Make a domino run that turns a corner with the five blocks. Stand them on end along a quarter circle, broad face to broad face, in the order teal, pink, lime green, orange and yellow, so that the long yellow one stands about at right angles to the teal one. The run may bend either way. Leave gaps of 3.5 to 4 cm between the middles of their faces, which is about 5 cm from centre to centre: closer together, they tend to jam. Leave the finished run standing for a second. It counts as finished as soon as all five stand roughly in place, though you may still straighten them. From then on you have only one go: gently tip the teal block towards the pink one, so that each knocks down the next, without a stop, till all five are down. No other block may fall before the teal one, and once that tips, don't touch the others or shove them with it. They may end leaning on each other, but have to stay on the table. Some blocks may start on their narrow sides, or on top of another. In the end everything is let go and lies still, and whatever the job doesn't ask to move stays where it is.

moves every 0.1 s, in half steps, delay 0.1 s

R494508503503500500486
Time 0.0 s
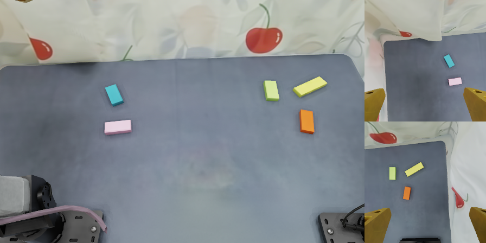C556 R602558343499589545600502499094 L425556345499587550600501502094

R486516506504500499486
R472536511508502500479
R456544512513502499485
R463534505510504499493
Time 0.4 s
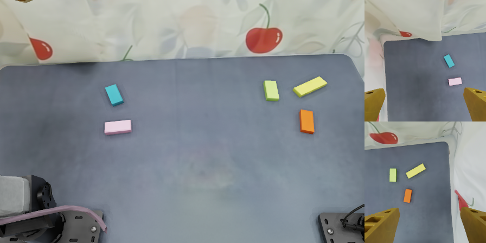C556 R599563346498588547600502501070 L425556345499587550600501502094

R466536505508506500485
R463542514511506497485
R455552514510506499493
R453556512510508499500
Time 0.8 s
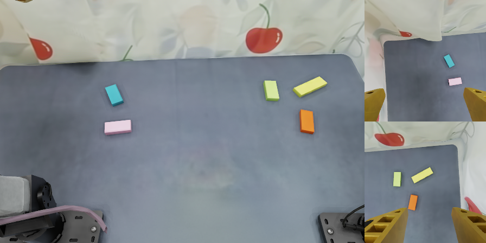C556 R591572349497586551600502502052 L425556345499587550600501502094

R457554514511508500500
R457552514511510500500
R457552514510510499500
R456554515510510499500
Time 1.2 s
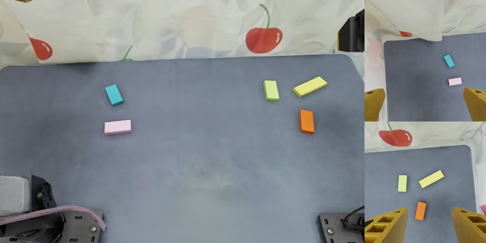C556 R582583352497583555600502502052 L425556345499587550600501502094

R460554517510510499500
R462560518510510499500
R460566520509508497500
R459568518507508496500
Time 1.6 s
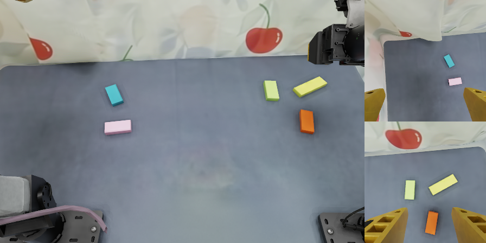C556 R573592356497579561600503502052 L425556345499587550600501502094

R460568517507508496500
R460566517509508497500
R466562514507508496500
R480544508504508496500
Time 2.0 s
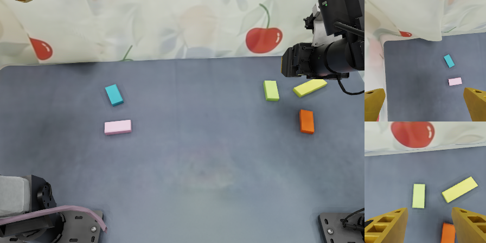C556 R564604359497576564600503502052 L425556345499587550600501502094

R487538507506508497500
R487530510509508497500
R487534507506506497500
R490530504504504496500
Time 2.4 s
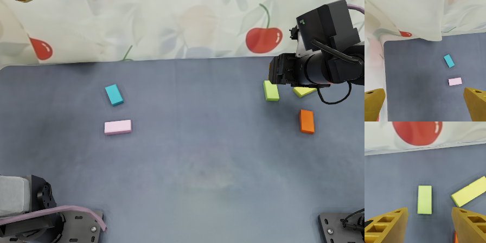C556 R560610361498575567600502500052 L425556345499587550600501502094

R493522504504504496500
R493518504506504497500
R497512503503504497500
R499514501503504497500
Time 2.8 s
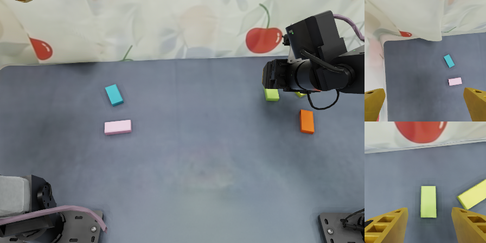C556 R559614362499574568600502500052 L425556345499587550600501502094

R499514501506504497500
R496518501506502497500
R499518499
R501512499
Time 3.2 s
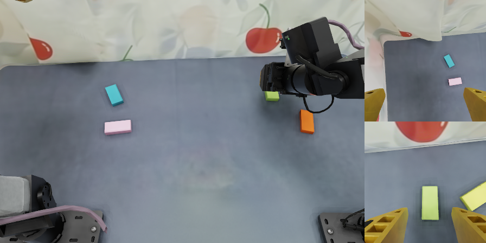C556 R558616362499572569600502499052 L425556345499587550600501502094

R501504499
hold
hold
R503518497503504497500
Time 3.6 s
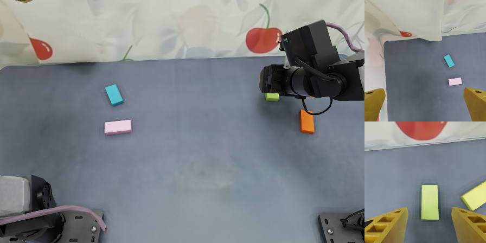C556 R558617362500572569600501499052 L425556345499587550600501502094

R506538494504506499500
R507552493501506496500
R507550493499504496500
R506538497
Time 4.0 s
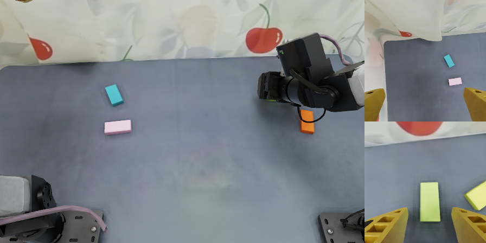C556 R558623361501571571600501497052 L425556345499587550600501502094

R504522499
R503518500
R500516503
R500520503
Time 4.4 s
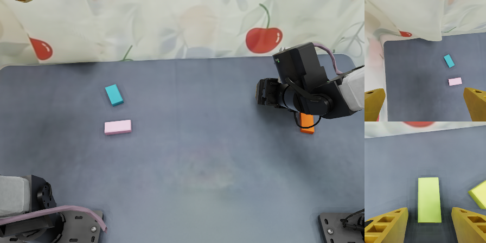C556 R558627361502571571600501497052 L425556345499587550600501502094

R501520501
R503516500
R501512501
R500512503
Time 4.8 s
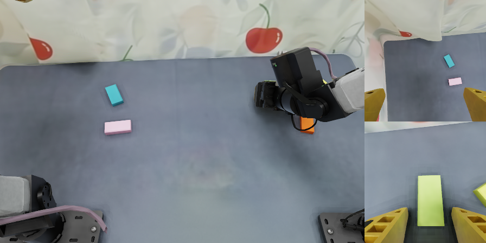C556 R558630362502571570600500497052 L425556345499587550600501502094

R500510503
R501506501
hold
hold
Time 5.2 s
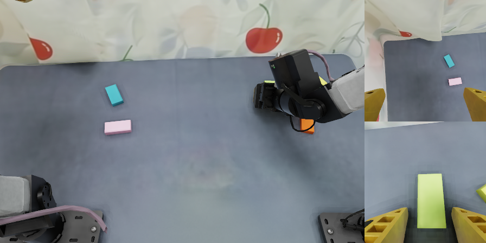C556 R558632362502571570600500497052 L425556345499587550600501502094

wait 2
R500500500501502499460
R500500500500502500460
R500500500500502500470
R500500500500500500471
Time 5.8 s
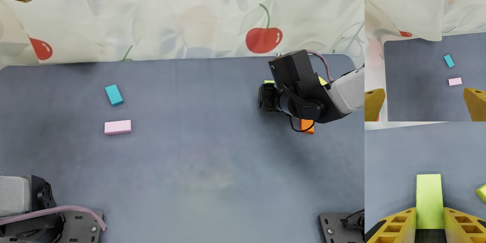C556 R558632362503571571600500496030 L425556345499587550600501502094

R500500500500500500471
R494478506504500501490 L504506499497506503486
R490458513507500504490 L507512499493512507486
R486438508507498504490 L517528494487524513479
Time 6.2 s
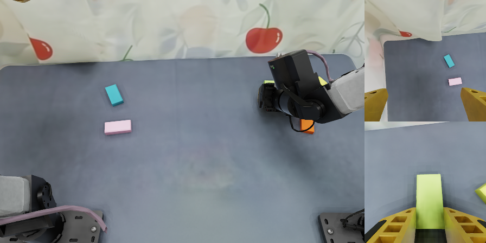C556 R558632362503571570600499496030 L425556345499587549600501501084

R480420508508498506490 L528544492480534517486
R473412513506500511490 L535560488477540520490
R472414514500504514490 L538566488477542520495
R474428508487512521490 L538568488479544521500
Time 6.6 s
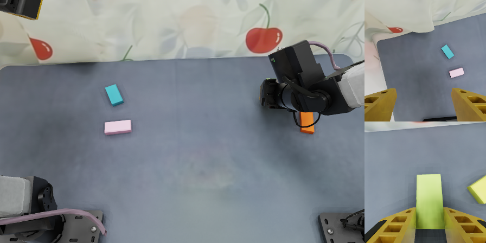C556 R558626360505574567600497496030 L430563344501592540599506485064

R473436504479516527490 L538564490480544522500
R467442501474520534490 L538562490483544523500
R465444501471522537490 L537562492483542523500
R460454497469522537490 L537564492483542523500
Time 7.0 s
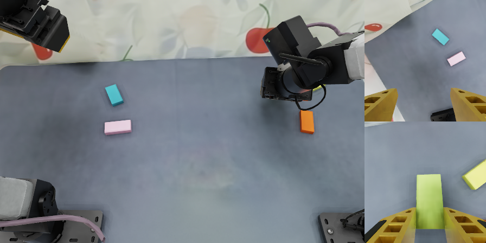C556 R556620357506585552599500488030 L438574341500596529591512461063

R459466495466522537490 L538564493481542521500
R456480487462522535490 L538566493480542522500
R455484483459522535490 L538566493480542522500
R452480483459522535490 L537566492481542521500
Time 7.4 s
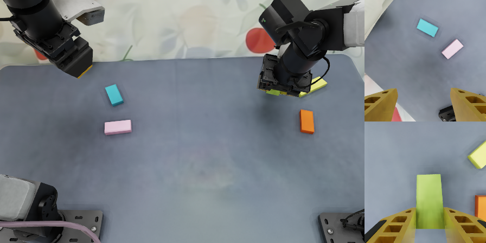C556 R552617353501595531597507476030 L445585340495598518579515440063

R451478484460522536490 L537564492481542521500
R449478483462522535490 L538564490481542521500
R451480481460522534490 L540566492481542521500
R451482481457522534490 L535568490480542520500
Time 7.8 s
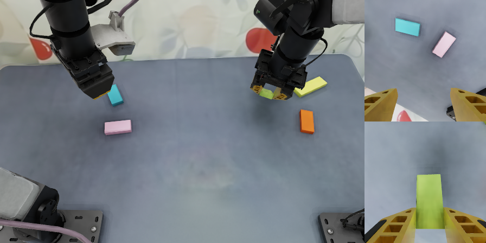C556 R547615349492599509593510464030 L452596338488599508562514423063

R452484480457522534490 L534566489480542520500
R451486478457522534490 L534566489480544520500
R451484478459522532490 L533564490481542518500
R460484488470518527490 L520546494486530514500
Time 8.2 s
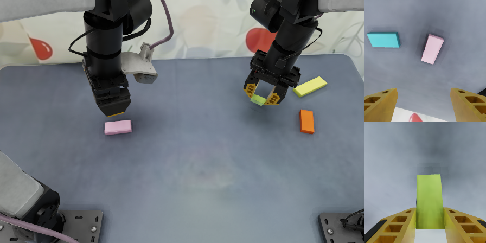C556 R542616345482598487587509452030 L459608336479598500543509410063

R462484490470518527490 L513540496487530513500
R463484488470518527490 L513538499487532513500
R466486491473516524490 L513536496487530513500
R466488488472516525490 L509528497489526511500
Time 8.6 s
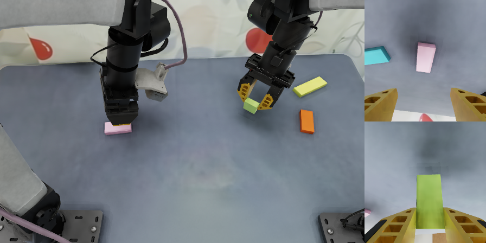C556 R538616342473593474582508443030 L462614335472596495528504404063

R466488491472516525490 L503518500494520508500
R469488491472516525490 L503514503496518507500
R475486497480514520490 L503512503496514504500
R476484501480514520490 L501508501497510503500
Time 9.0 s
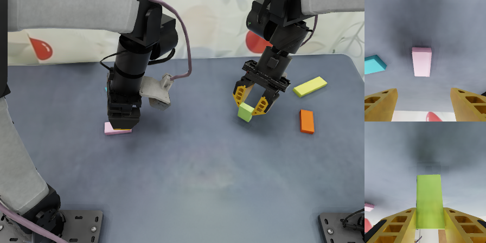C556 R535618339465586463578505438030 L463617335468595494520500402063

R477486500476514521490 L501504501499508501500
R477492500472516522490 L503504503500506503500
R480492503477514520490 L503504503
R480488506481512521490 L503504503
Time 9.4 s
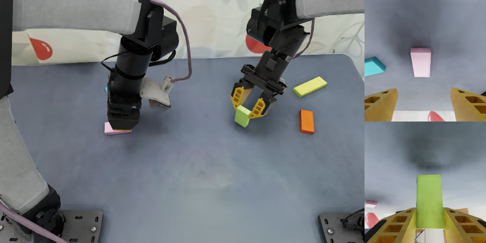C556 R534619337459580455574500433030 L463618335467594494518500402063

R483484508481512521490 L503502503
R484484510484510518490
R486484511493508516490
R487482513497506514490
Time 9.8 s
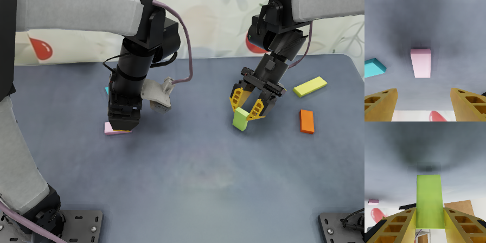C556 R533620336455574450571497430030 L463618335466594494516500401063

R489480511498506513490
R490482513500504511490
R490482513500504511490
R493484510500504508490
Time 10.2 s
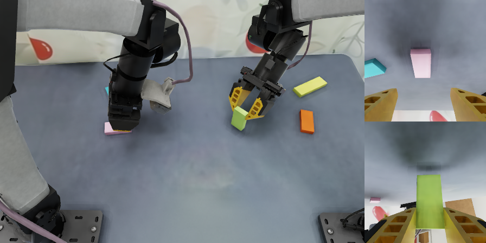C556 R532619337452573450571498429030 L463618335466594494516500401063

R496490504499502507490
R499494501
hold
hold
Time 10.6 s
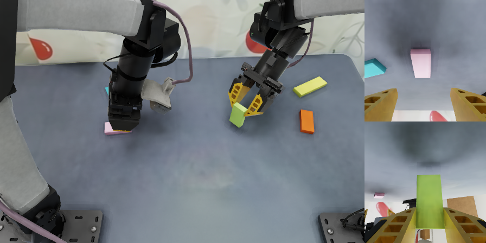C556 R531618338449570451569500428030 L463618335466594494516500401063

hold
hold
R503510497501500499490 L499516501
R507518496504500499490 L497534503501498496500
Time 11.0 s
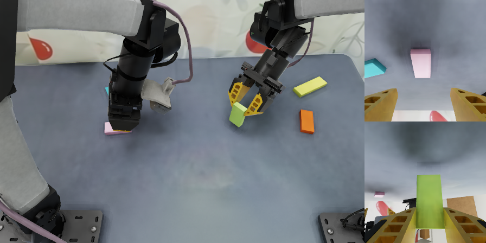C556 R531617338449570451570501428030 L463618335466594495516500401063

R507524496 L494546497
R510524493501500496490 L487548487494498503500
R509520494 L489544486493498504500
R509518494 L487530487494498503500
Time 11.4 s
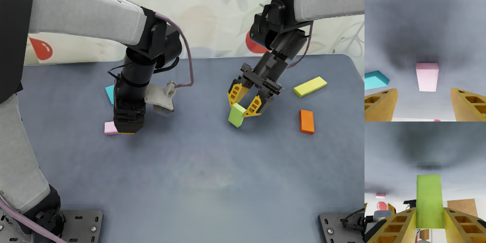C556 R531619339448571453569503428030 L464625337468595498516503401063

R510518493500498494490 L487524487494498503500
R510520493499498493490 L489522489
R510522493499498493490 L490524490494498503500
R509522494499498493490 L489526489494498503500
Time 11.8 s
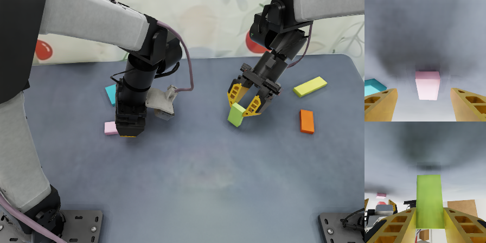C556 R531620339448571453570503428030 L465628337468595497516503401063

R509520494 L489520489496498501500
R507518496 L489518489494498503500
R507516496 L490518490494498503500
R507514496 L490516490496498501500
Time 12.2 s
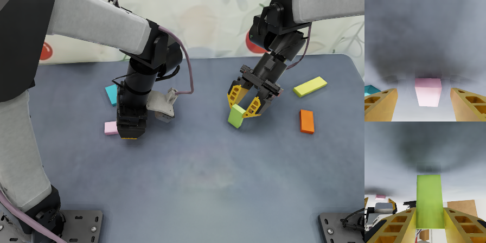C556 R531621339448571452570502428030 L465630338468595497516502401063

R507514496 L490510490
R507514496 L489506489
R506512494 L487506487
R506510492 L489506489
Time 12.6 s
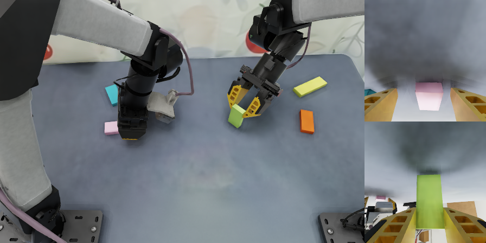C556 R532621339449572453570503429030 L465632338468595497516502401063

R504506493 L493504490
R501504496 L496500496
hold
hold
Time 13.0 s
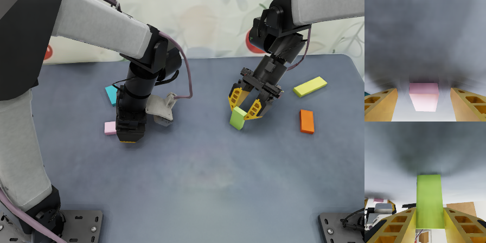C556 R532622338450572452570501429030 L464632336467594496516501401063

hold
hold
R500500500500502500534 L499498501500498500460
R500500500500502500534 L499498501500498500460
R500498500500502500526 L500498503500500500460
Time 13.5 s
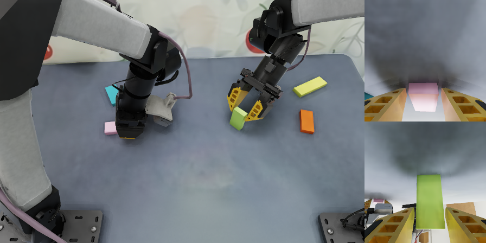C556 R532623338450572452570501429049 L464632336467594495516501401035

L501498501500500500471
L501498501500500500472
L503498503501500499472
R501480510503502503500 L507482510504500496490
R504462521507502504500 L511464514506500494490
R508444526507502504500 L518446513506502494490
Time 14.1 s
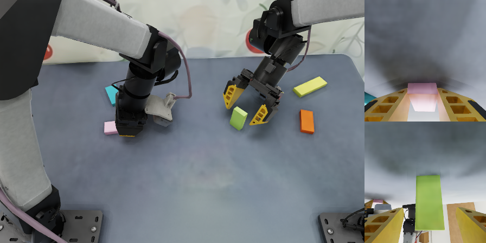C556 R533623338451572452570500429062 L463632336467594495516501401030

R511430534511502506500 L524432510509504494490
R517432531520498503500 L534432506511500489490
R522436526527494499500 L541436502516496485490
R528444517537488492500 L554444498520488475490
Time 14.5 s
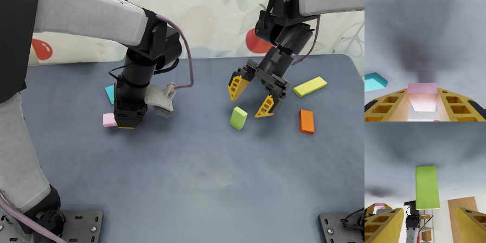C556 R535617340451573452569499427062 L465624337469595497516502401030

R535454513545484486500 L559450495524482468490
R545470503545482481500 L565458492526478463490
R555486490543482475500 L565468486526476461490
R557494492543482472500 L560484475520474463490
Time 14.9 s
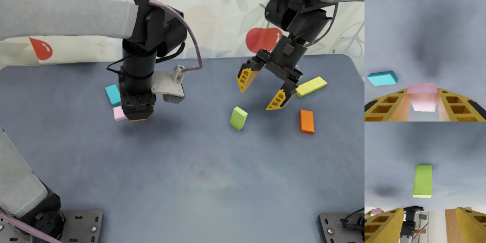C556 R540611341458583464573507431062 L473616338485598509525513404030

R555494496545480472500 L555490471517474466490
R552490502548478472500 L558490474520472466490
R552490505550478473500 L561488479521472465490
R554490503550480471500 L562486481521472465490
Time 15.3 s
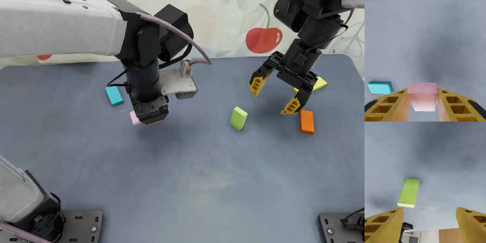C556 R548612339471594480579512439062 L482614336502597522538520410030

R557490500550480471500 L560488481520472463490
R558490502548482469500 L557490481520470463490
R558492502547482471500 L557492481521470465490
R557494503545482469500 L554494483523470466490
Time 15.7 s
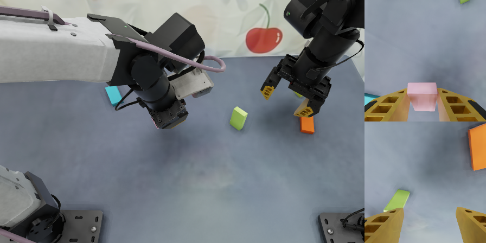C556 R555612338483599501585515449062 L494613334520591536552521417030

R558494502545482469500 L551496486523468466490
R557494503547482468500 L547496488523466466490
R558494502547482468500 L545496489524466468490
R558494502547484468500 L544496490526466466490
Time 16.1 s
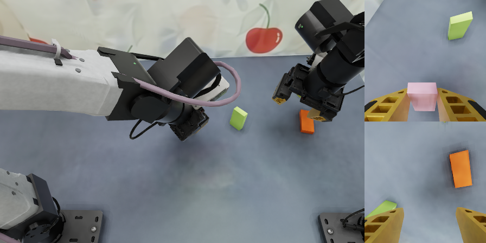C556 R562614337494597523590516459062 L505612331533580550565519427030

R558496502545484466500 L542502492524466468490
R555498502545484466500 L538512493524466470490
R555502502545484466500 L535522493523466472490
R541496502531488472500 L514522497516472485490
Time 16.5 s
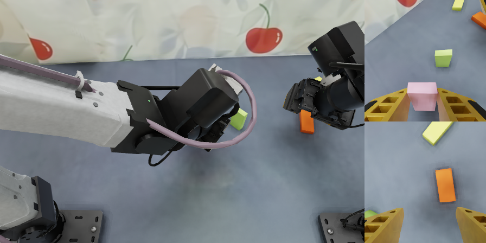C556 R569616337502589546594514470062 L516611330543563565577512438030

R535498502527490473500 L510520499514474486490
R524498507530490476500 L516516499517476483490
R525500503528492478500 L520518494517478483490
R521494502520494480500 L504522493510482493490
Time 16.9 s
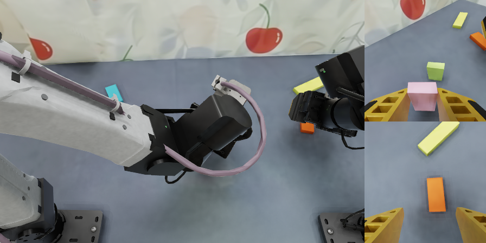C556 R573618336507581559597509477062 L522612329543551574584507447029

R516490504516496482500 L499520496510482493490
R510488507514496486500 L503516497513484490490
R508490506516498487500 L504520493513484490490
R510490504514498489500 L500524492513486493490
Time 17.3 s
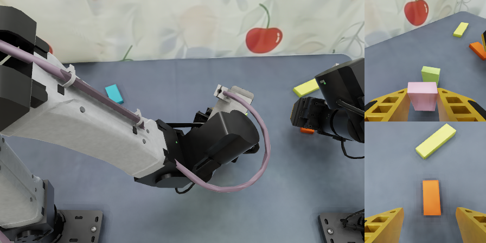C556 R574619336510576564598505480062 L525613329542543580588503453029

R508490503513498490500 L499520493510486493490
R507488504511498492500 L494522494510486493490
R506488506509498492500 L494522494513486490490
R506486506507500493500 L492522494510488496490
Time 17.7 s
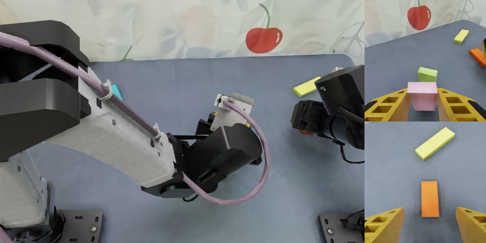C556 R575619336511574567598503481062 L527615329541535584590498457029

R504488504506500494500 L487522493506492503490
R503488506506500497500 L489512494503494503490
R501492504 L492510491
R500494503 L494510491
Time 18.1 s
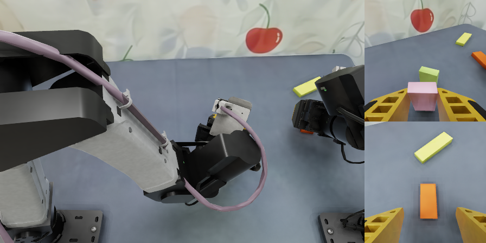C556 R575618336512572568598501481062 L526616330539533586592498460029

L494510491
L494510494
L496508496
L497504497
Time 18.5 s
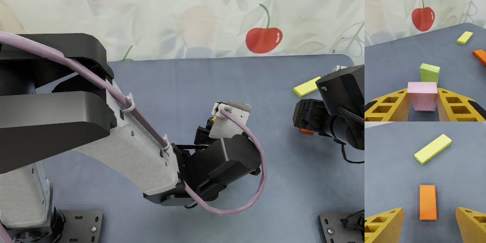C556 R575618337513572569598501481062 L525617329537532587592499461029

hold
hold
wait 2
R499516499 L496508496500498503490
R501534496 L492518491
